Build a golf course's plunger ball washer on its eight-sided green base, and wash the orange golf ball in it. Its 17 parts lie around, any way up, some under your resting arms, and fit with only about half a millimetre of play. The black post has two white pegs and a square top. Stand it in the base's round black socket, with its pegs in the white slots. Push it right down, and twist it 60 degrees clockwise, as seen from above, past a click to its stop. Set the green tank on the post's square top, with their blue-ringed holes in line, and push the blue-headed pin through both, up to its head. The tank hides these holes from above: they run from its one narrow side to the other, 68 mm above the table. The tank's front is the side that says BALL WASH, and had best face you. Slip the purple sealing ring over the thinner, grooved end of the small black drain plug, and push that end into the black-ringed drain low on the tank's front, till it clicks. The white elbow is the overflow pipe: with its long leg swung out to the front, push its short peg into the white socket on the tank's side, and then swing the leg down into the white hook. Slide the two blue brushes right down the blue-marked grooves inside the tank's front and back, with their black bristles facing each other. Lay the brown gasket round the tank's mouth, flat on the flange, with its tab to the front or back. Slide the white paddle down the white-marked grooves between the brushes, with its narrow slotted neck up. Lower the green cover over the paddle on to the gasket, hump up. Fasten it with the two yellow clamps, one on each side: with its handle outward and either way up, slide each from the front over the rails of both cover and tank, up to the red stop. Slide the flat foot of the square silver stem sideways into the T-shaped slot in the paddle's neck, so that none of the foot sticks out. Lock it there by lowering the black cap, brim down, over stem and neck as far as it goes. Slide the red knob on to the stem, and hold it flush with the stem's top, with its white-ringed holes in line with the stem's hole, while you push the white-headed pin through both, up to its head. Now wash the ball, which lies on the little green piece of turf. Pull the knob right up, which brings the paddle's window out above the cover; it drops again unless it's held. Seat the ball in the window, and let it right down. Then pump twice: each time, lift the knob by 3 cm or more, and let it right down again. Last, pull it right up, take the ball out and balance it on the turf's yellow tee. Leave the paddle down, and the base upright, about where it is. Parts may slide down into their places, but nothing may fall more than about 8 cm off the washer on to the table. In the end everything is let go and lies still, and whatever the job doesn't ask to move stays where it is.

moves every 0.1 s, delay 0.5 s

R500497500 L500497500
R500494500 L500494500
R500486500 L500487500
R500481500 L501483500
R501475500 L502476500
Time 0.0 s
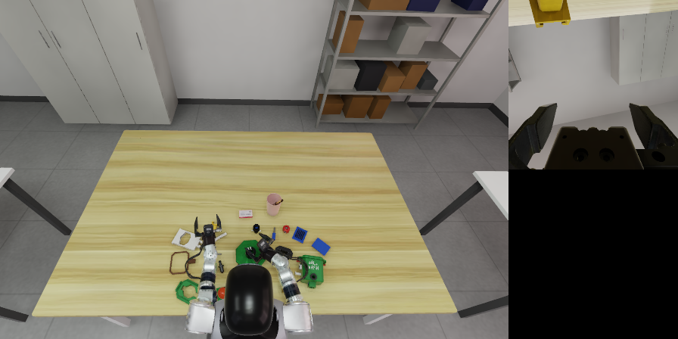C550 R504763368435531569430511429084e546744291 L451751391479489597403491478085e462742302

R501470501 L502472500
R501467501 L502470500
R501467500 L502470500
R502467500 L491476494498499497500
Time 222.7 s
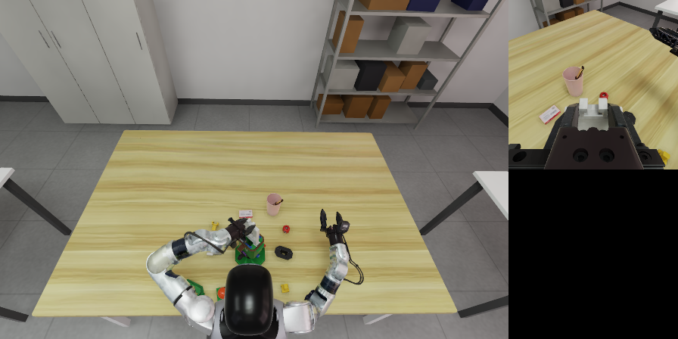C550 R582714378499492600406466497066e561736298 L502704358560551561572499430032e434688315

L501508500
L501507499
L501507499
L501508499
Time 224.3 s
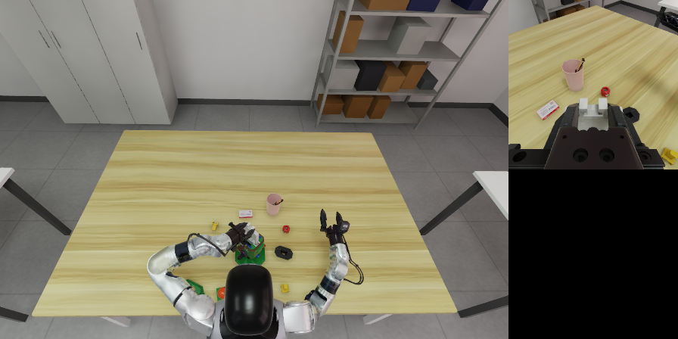C550 R582714378499492600406466497066e561736298 L502713359560551562572499431032e433693316

L502509499
L501508499
L501509498
L501507498
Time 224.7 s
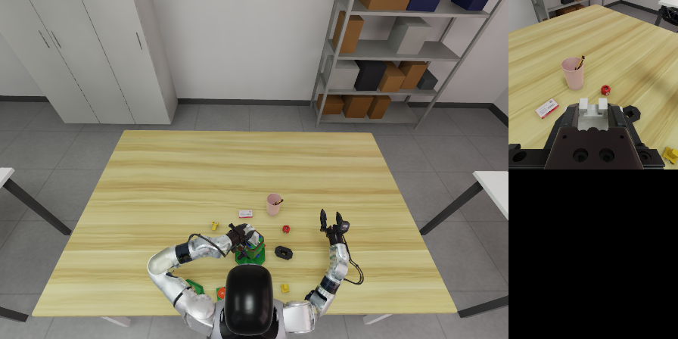C550 R582714378499492600406466497066e561736298 L502715359560551562572499431032e433694316

L502508498
L502508498
L502508498
L501507498
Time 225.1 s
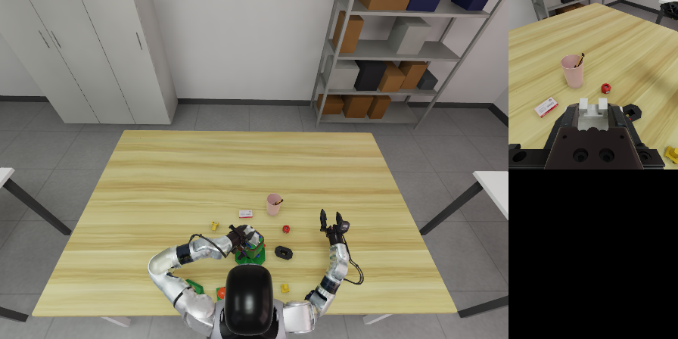C550 R582714378499492600406466497066e561736298 L502718359560551562573499431032e433696316

L501509498
L501508498
L502508499
L502508499
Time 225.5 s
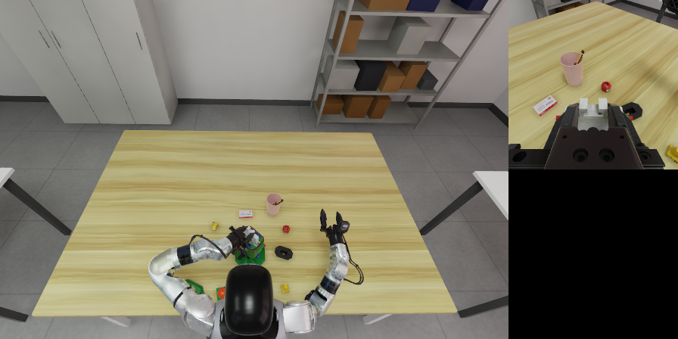C550 R582714378499492600406466497066e561736298 L502721359560551562573499431032e432697316

L501508498
L501507498
L501508498
L501508498
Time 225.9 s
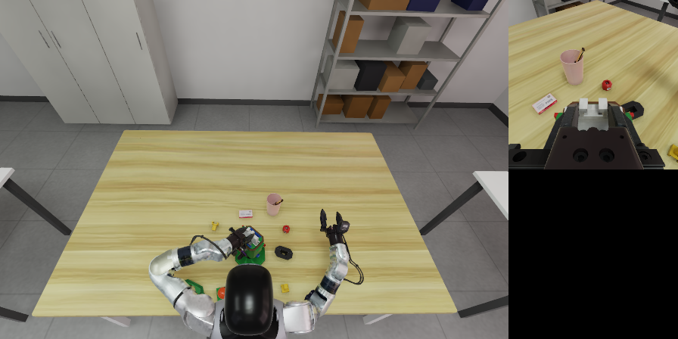C550 R582714378499492600406466497066e561736298 L502723359560551562573499431032e432699316

L501508498
L502508498
L501508498
L501505498
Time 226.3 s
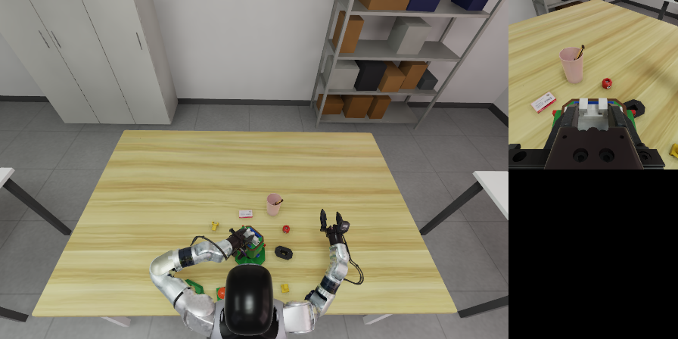C550 R582714378499492600406466497066e561736298 L502726359560551562573498431032e432701315

L501504498
L501504497
L500504497
L501504497
